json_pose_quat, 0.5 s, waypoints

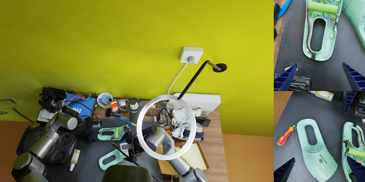R 307 30 119, -9 65 -75, 96 26 11, 103. L 404 212 68, 5 -47 -88, -98 -20 6, 94. Camera 67 -38 1340, 46 1 -89, 6 -100 2
{"right": {"position": [0.307, 0.030, 0.119], "rotation": [0.247, -0.553, -0.755, -0.251], "gripper": 0.103}, "left": {"position": [0.404, 0.212, 0.068], "rotation": [0.175, 0.756, -0.606, 0.172], "gripper": 0.094}}

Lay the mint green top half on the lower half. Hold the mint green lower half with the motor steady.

{"right": {"position": [0.292, 0.045, 0.085], "rotation": [0.217, -0.474, -0.832, -0.192]}, "left": {"rotation": [0.176, 0.756, -0.606, 0.173]}}
